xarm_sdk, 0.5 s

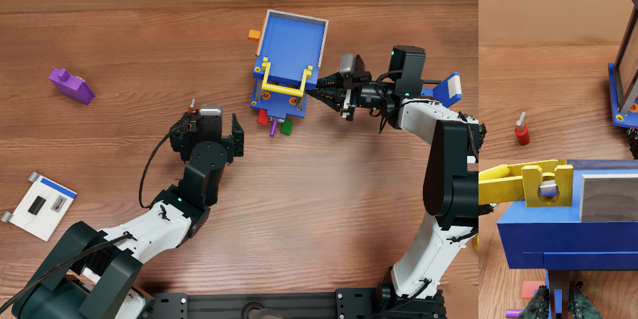R 433 -121 142, 24 96 -16, 97 -24 0, 12. L 369 95 147, 95 -6 -30, -7 -100 0, 89. Camera 18 46 899, 33 -1 -95, -3 -100 0
right.set_servo_cartesian([432.7, -121.3, 142.5, -180.0, -81.0, 76.0])
right.set_gripper_position(112)
left.set_servo_cartesian([368.7, 95.4, 147.3, 179.5, -72.3, -3.3])
left.set_gripper_position(842)

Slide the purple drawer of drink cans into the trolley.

right.set_servo_cartesian([446.3, -128.7, 142.7, -184.1, -80.2, 78.7])
right.set_gripper_position(4)
left.set_servo_cartesian([398.3, 155.8, 151.4, 168.5, -63.6, 18.1])
left.set_gripper_position(756)
